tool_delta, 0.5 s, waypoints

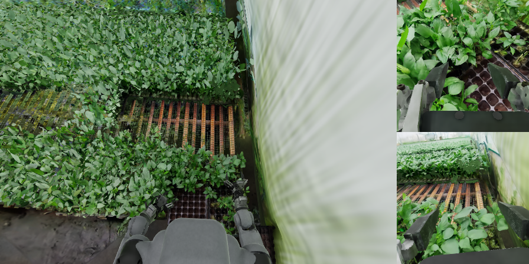R 235 1212 386, -6 27 96, 100 -2 7, 88. L -155 1273 255, 48 59 65, 78 5 -62, 60. Camera 1563, 1 87 49, 100 -1 0

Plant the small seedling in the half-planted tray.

R530502499500512500500 L479585597482499518478
